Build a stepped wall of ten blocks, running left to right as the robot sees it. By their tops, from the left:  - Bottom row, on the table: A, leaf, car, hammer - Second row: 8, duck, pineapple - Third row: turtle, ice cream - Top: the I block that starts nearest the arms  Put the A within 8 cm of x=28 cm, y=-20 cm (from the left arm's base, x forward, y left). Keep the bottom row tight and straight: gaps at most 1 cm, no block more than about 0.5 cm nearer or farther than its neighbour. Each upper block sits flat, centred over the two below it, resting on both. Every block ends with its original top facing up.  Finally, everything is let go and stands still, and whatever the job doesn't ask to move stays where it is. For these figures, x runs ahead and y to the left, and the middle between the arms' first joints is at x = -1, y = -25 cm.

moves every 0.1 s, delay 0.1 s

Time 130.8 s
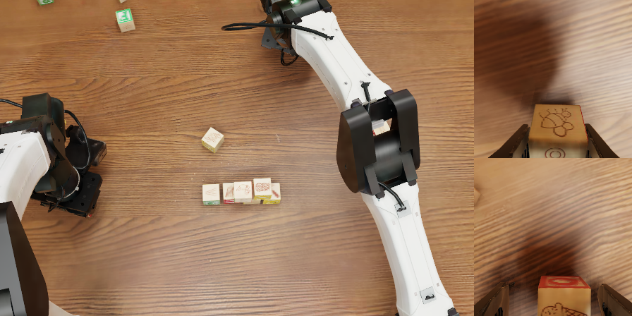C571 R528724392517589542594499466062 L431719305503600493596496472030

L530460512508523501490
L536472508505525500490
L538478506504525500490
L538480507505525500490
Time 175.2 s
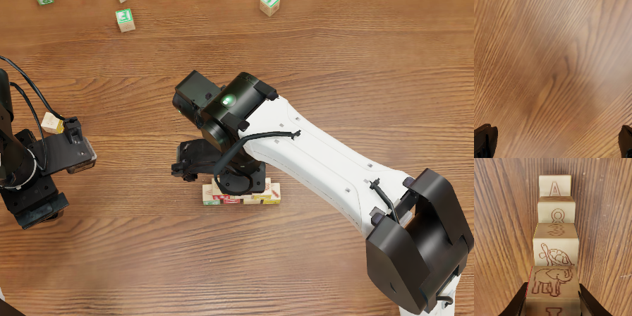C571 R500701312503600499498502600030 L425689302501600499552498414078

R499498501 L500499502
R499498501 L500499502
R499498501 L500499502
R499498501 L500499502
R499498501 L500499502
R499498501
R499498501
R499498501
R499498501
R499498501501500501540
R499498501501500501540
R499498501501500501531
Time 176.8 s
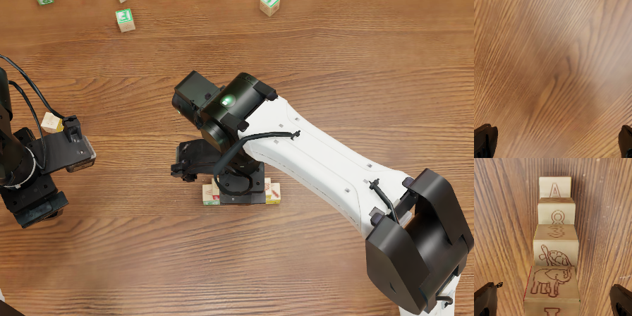C571 R500701312503600499497501600078 L425689303501600499552499414078

R500498501
R499488502
R498479503
R507464506
R517457507501502501500
R530466506501503501500
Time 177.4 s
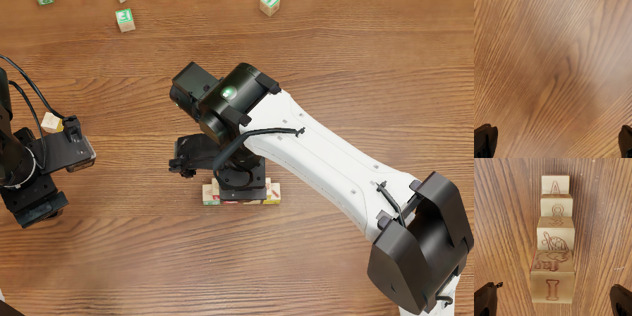C571 R501695312504600498496502600078 L425689303501600499552499414078

R539474509503505503500
R545478506503505503500
R549484501502505501500
R549489499501504501500
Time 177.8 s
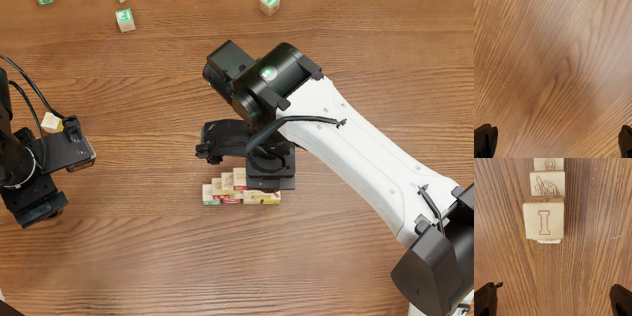C571 R512688314503600498501502600078 L425689303501600499552499414078

R549493498501504501500
R549493499501504501500
R548492499502504501500
R547493499502503501500
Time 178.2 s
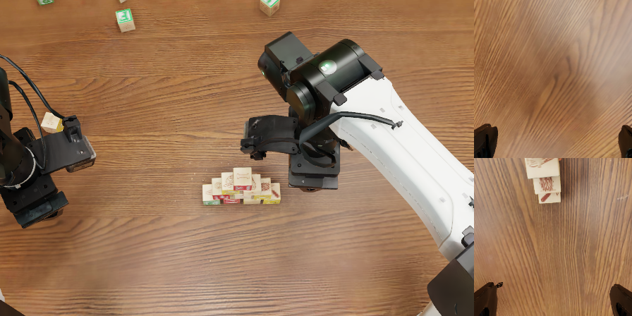C571 R527687314503600498506502600078 L425689303501600499552499414078

R547494498502503501500
R546495498501503501500
R543495498
R530496497
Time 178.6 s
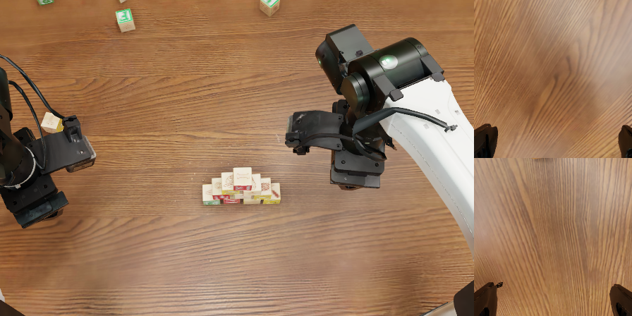C571 R541686315502600498511502599078 L425689303501600499552499414078

R525496496501500501500
R523496495501501501500
R523496495
R520496495
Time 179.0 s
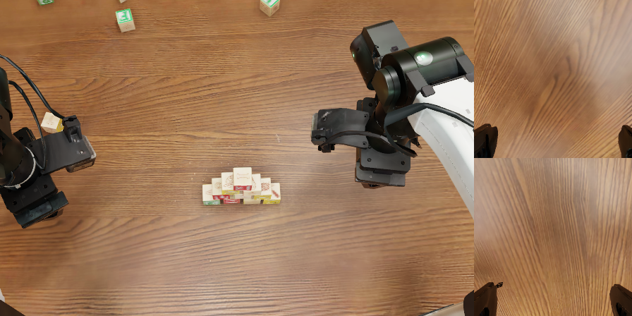C571 R549686315502600498512502599078 L425689303501600499552499414078

R517497495501501501500
R512497495
R511497495
R512497495
